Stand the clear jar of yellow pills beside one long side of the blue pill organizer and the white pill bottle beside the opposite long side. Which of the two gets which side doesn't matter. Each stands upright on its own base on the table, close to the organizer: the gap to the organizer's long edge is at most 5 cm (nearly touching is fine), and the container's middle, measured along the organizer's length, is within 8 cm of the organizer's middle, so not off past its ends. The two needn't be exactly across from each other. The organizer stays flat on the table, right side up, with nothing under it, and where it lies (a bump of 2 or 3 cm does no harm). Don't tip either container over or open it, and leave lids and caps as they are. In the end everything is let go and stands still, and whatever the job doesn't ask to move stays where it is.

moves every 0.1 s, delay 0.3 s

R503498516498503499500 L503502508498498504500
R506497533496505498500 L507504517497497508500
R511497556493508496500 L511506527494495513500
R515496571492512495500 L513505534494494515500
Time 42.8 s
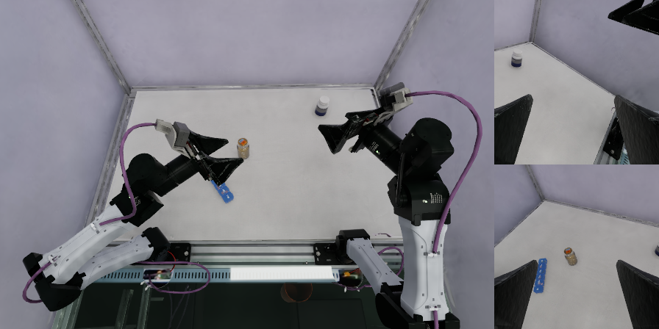C561 R547630353445505584583520553088 L486644341582482554546466418088

R519499576492513494500 L510507540494492518500
R520502575493514493500 L507511543494491520500
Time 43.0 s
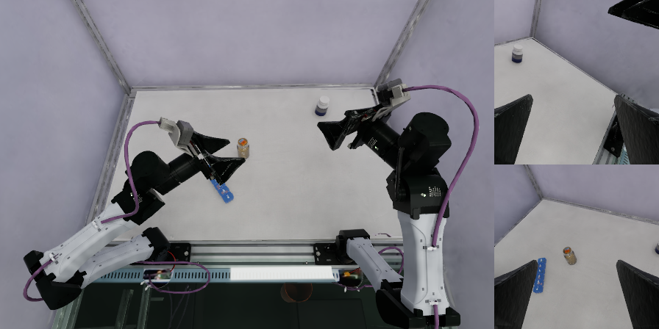C561 R547631357446508584583521551088 L488646343583487555548465419088

R522507573494514492500 L506517544493491522500
R523507570496513491500 L503518543493492522500
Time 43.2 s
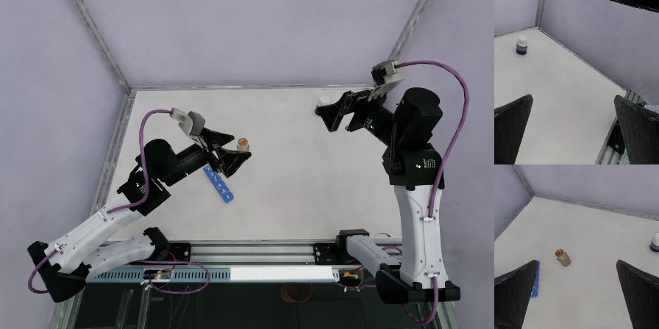C561 R548631366449513585585523547088 L491647346582493556551465421088

R523511568497513491500 L501523543493492522500
R524517569496512490500 L499527543492493523500
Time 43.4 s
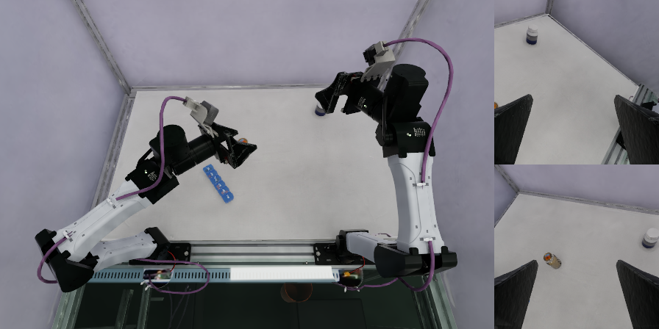C561 R551636383456524586589525539088 L494651355580507560559467426088

R524525567495512490500 L497531542492493523500
R524528566496511490500 L496533541491494523500
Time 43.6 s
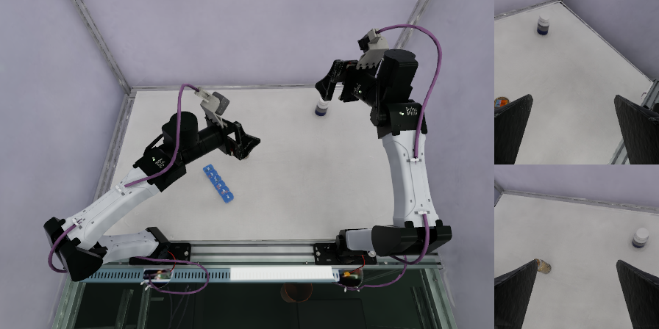C561 R553640395461530587592524532088 L496654362576518562564470429088

R524533561496511490500 L493536539491495523500
R523535559496510490500 L491538538491496523500
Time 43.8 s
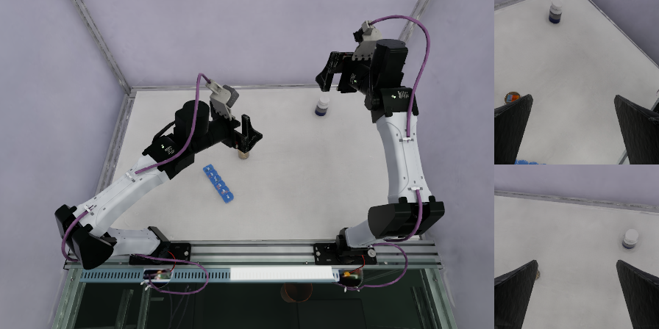C561 R556644403466534587593522528088 L497657367573527563568473432088

R523537557497510490500 L488542536490497523500
R523538556498509490500 L486545535490497523500
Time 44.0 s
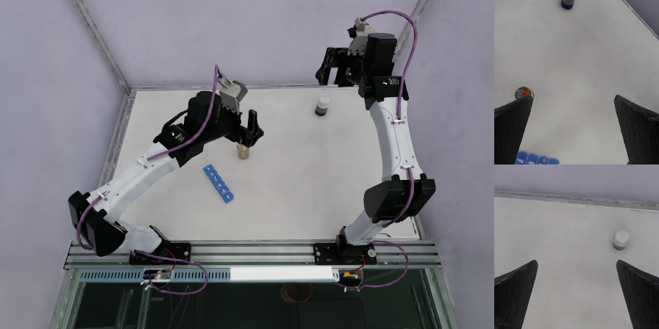C561 R559653416473542586596519521088 L498665374566541563574478436088

R524542551499509490500 L484548532490498522500
R524543550500508490500 L482550529490498521500
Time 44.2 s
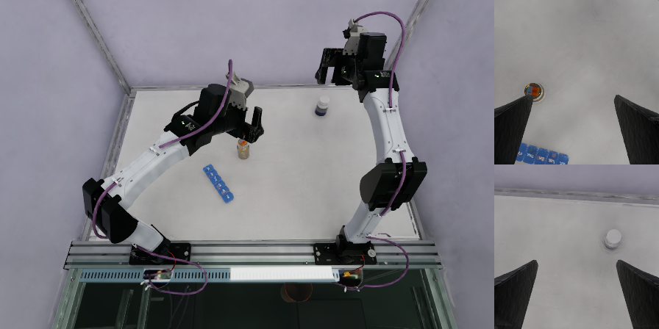C561 R562662424478549585597517515088 L498671380560552561577483439088

R523545546501508490500 L481551524491499519500
R522546545501507490500 L482549521492499516500
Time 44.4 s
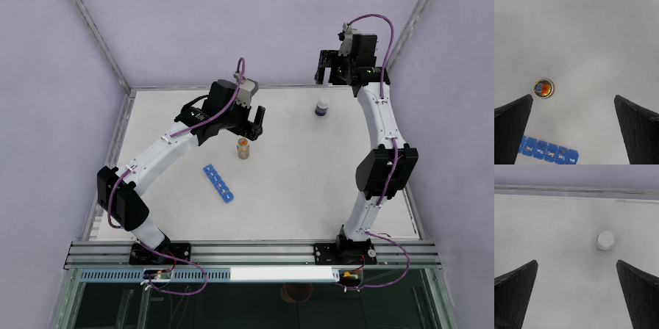C561 R564672432483555582598514511088 L497679386553561559580488441088

R519542537503506491500 L485541516494500512500
R516538531504505492500 L488532512497500508500
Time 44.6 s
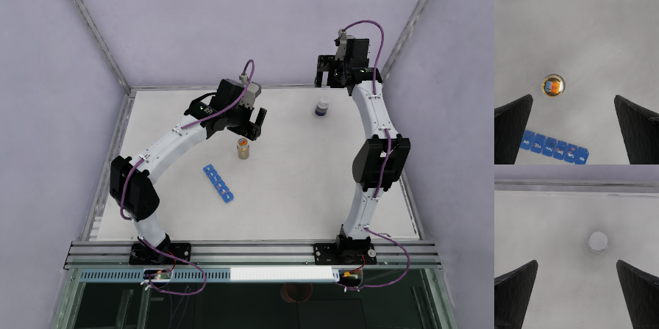C561 R567683438488560580599510507088 L495688390545570555581492442088

R513523522506503494500 L491521509500501505500
R510517515507503495500 L492515506501501503500
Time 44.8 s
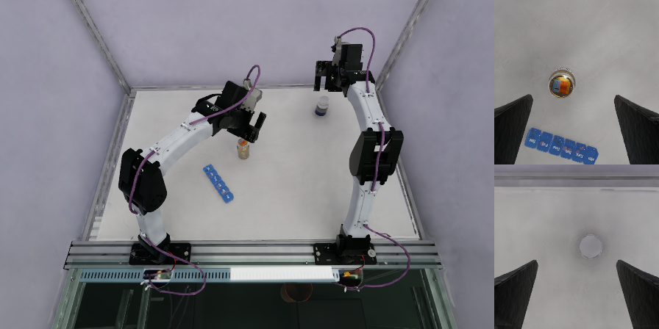C561 R570694442493563577600507504088 L493698392539577551582496443088

R507508511506502497500 L494510506
R506501509506501497500 L495505507
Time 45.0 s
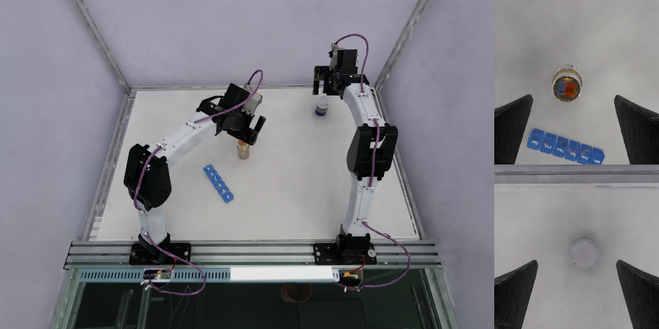C561 R571701445495565576600505502088 L492703393536580548582497443088

R505492510506501498500 L497501508
R504491509506501498500 L497500508
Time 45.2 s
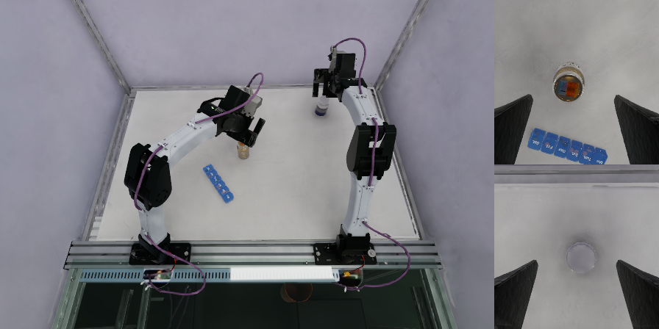C561 R572706446497564577600503501088 L491706392535581547582498443088

R504492507504501498500 L497501507
R504493506504501498500 L497501507
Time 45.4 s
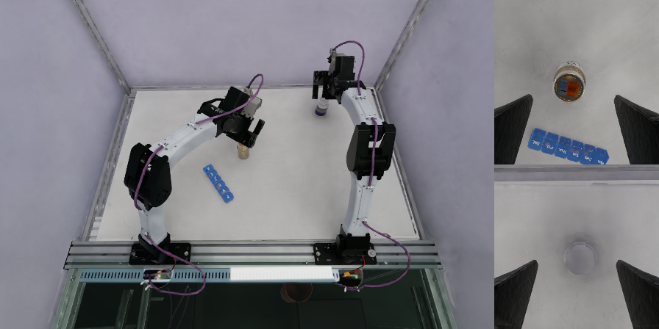C561 R572707446498564577600503501088 L490706392535581547582498443088

R504494505503501498500 L496501507
R504494505503501498500 L496501507
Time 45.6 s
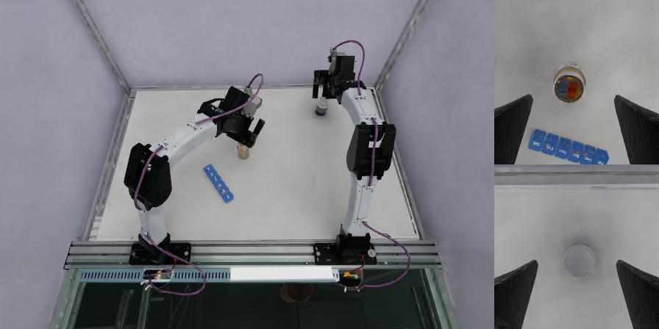C561 R572707447498563578600502501088 L491706393535581547582498443088

R504494505503501498500 L496501507
R504494505503501498500 L496501506
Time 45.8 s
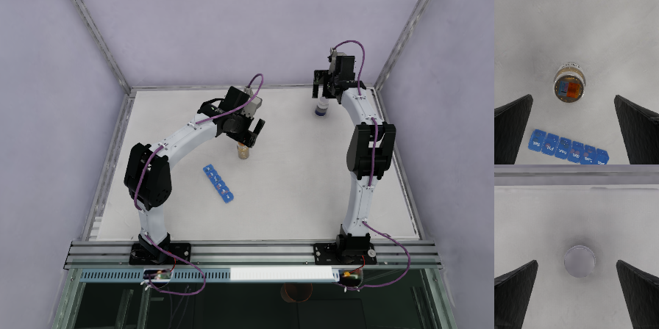C561 R573707447498563578600502501088 L491706393535581548582499442088

R504494505503501498500 L497501506
R503494505503501498500 L497501506
R502494505503500498500 L498501505
R502495504 L498502504
R501496503 L498502504
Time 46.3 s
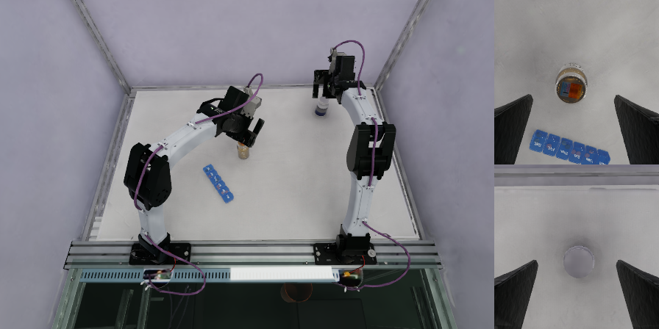C561 R573706447498563578600502501088 L490706393535581548582499443088

R500496503 L498502504
R501497502 L498502504
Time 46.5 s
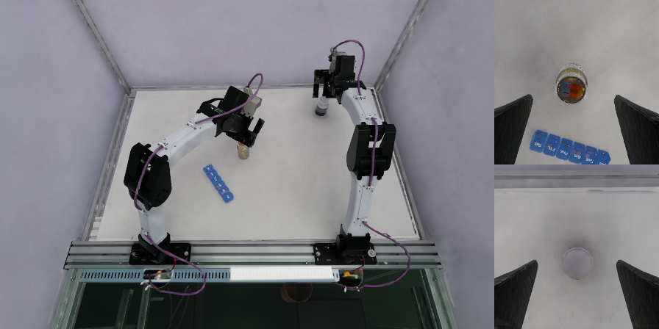C561 R573706448499562579600501500088 L490706393535581548582499443088

R500497502 L498501504
R500497502 L498502504
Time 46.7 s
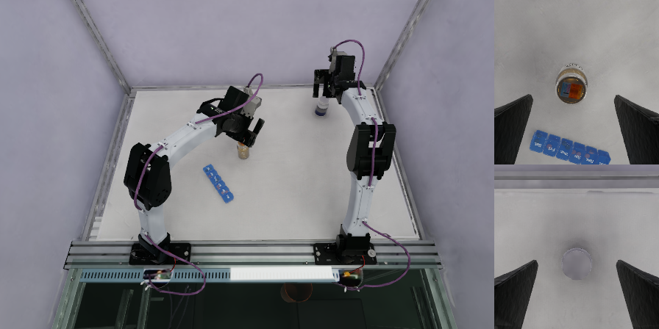C561 R573706448499561579600501500088 L490706393535580548582499443088

R500497502 L498502503
R500497502 L499501502
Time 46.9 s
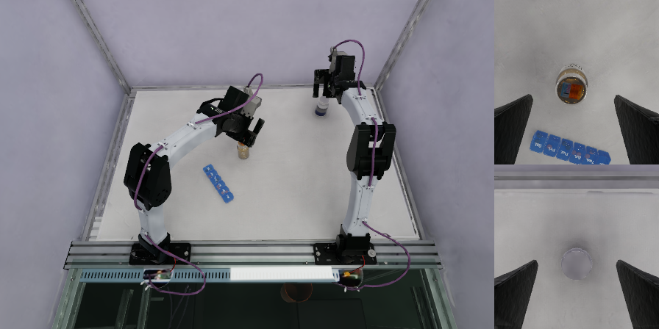C561 R573706448499561579600500501088 L490706393535580548582499442088

R500497502
R500497502
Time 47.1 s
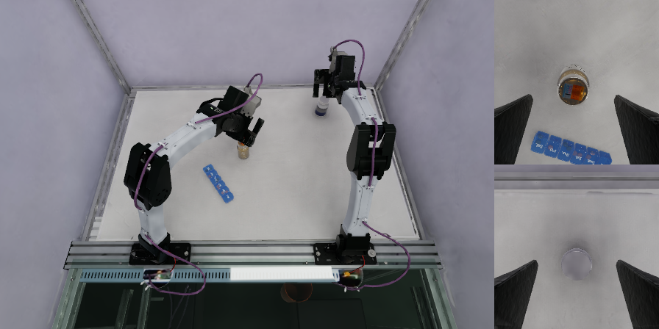C561 R573706448499561579600500501088 L490706394535580549582499443088

R500497502
R500497502
R500497502
R500497502
R500498502
R500498501
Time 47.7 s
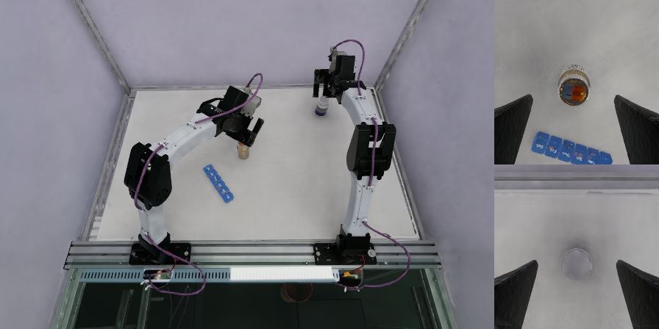C561 R573706448499561579600500501088 L490706394535580549582500442088

R500498501
R500514502 L501515501
R501530504 L501531502
R501549503 L500549501
R501565500 L501558501
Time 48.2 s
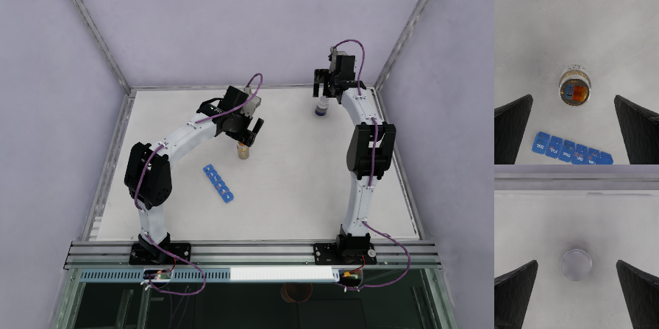C561 R573705448499561579600500501088 L490706394534580549582500443088

R500562499 L503551504
R500550501 L505540506504500498500
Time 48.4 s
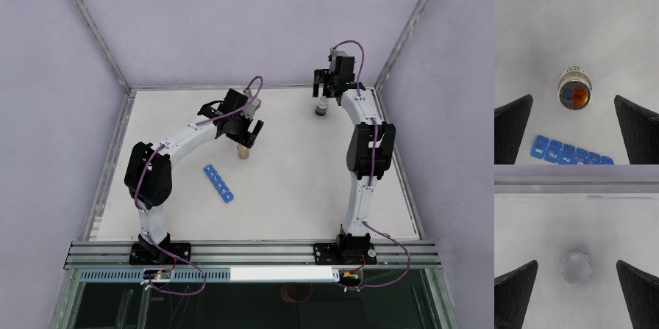C561 R573706449499559581600500501088 L490709394535580549582500443088

R500529504503500501500 L507522508505500497500
R500515505504500501500 L506511508505500497500
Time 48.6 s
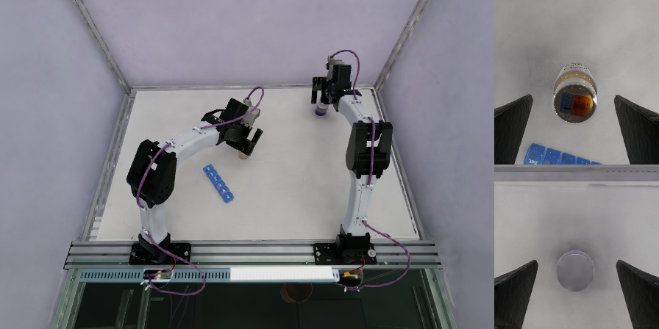C561 R574715449499561579600500501088 L489719393533582546582500443088

R500507503504500500500 L506502507504500497500
R500506501 L505500504503500498500
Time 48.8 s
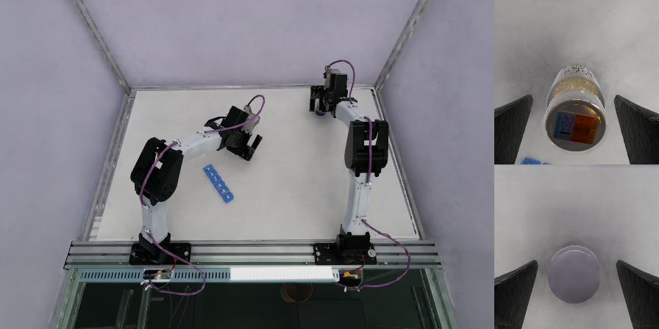C561 R574727448500563578600500501088 L488730392532583546582500443088

R499508498500500500460 L503501501501500499460
R499508497499500501460 L502502500500500499460
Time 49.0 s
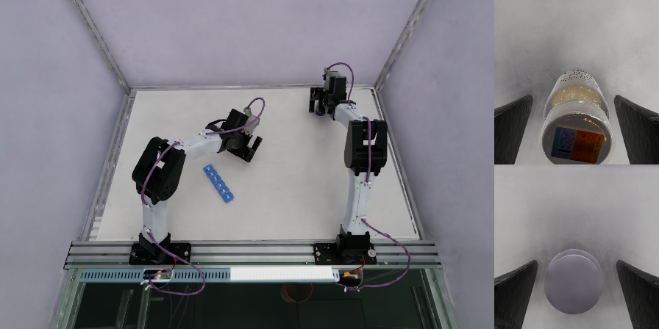C561 R574728449500561579600500500088 L489731394533582548582500443088

R499508496498500501460 L501502498500500500460
R499509496498500501486 L501502498500500500485
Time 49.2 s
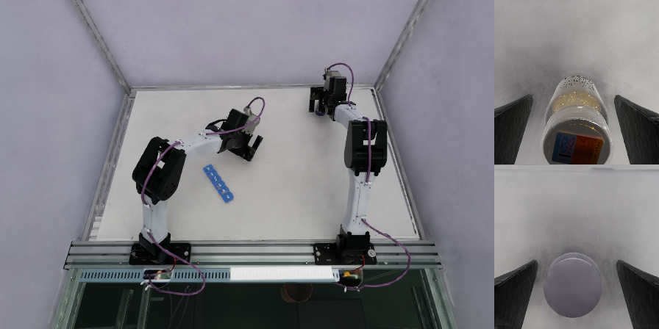C561 R574728450500559581600500500084 L489731395534580549582500443083

R499509496498500501489 L501502498500500500488
R499509496498500501489 L501502498500500500489
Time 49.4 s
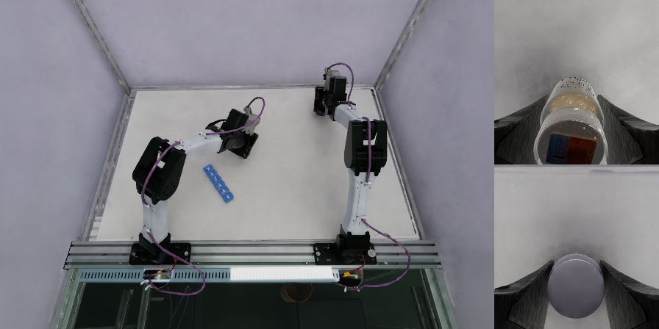C561 R574728450500559581600500500050 L490731395534580549582500443050

R499509496498500501489 L500502497499500500489
R499492498499500501490 L502487499501500499490
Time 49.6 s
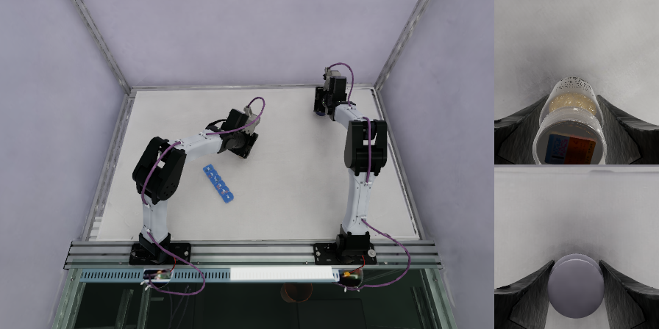C561 R574728450500559581600500500048 L490731395534580550582500443048

R499475500501500501490 L503471501502500498490
R499463499 L503460501
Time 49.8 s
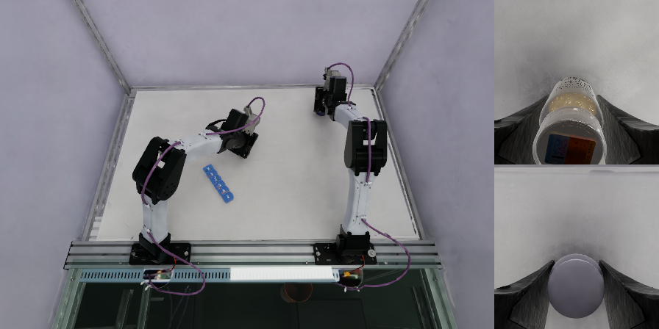C561 R574728450500559581600500500048 L490731395534580550582500443048

R499451498 L502448500
R499445499 L503443501503500498490
R499440501504500500490 L502443500503500497490
R499454500504500500490 L500462498502500498490
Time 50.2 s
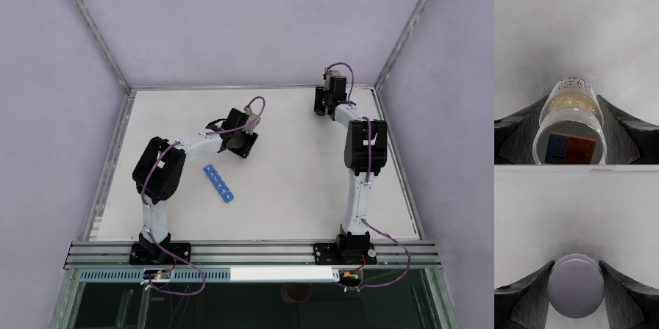C561 R574728450500560580600500500048 L489730395534581549582500443048

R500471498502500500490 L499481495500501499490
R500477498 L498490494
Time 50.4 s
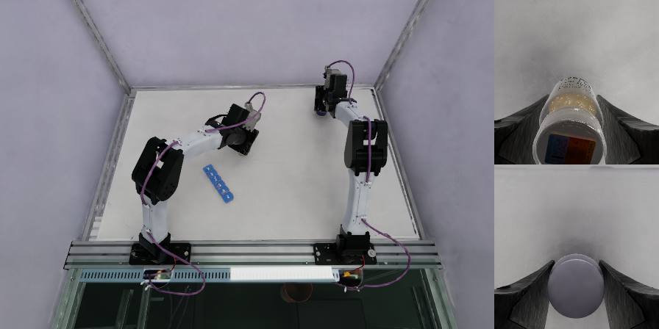C561 R574726449500562578600500500048 L490725396534581549582500443048

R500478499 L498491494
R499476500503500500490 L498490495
